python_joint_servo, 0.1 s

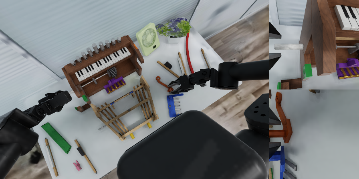R joints -32 -83 88 -104 142 11 -20, 277 -294 33, 25 66 -71, -93 36 0, 33. L joints -79 64 -105 -105 20 20 -24, 510 230 145, 44 -38 -81, -88 0 -47, 28. Camera 163 28 848, 26 -16 -95, -52 -85 0
right.servo_j([-0.566, -1.457, 1.534, -1.819, 2.479, 0.197, -0.354])
right.gripper.move(0.033)
left.servo_j([-1.386, 1.109, -1.829, -1.833, 0.344, 0.354, -0.421])
left.gripper.move(0.028)

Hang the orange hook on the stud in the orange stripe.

right.servo_j([-0.564, -1.446, 1.536, -1.812, 2.482, 0.193, -0.346])
right.gripper.move(0.032)
left.gripper.move(0.029)
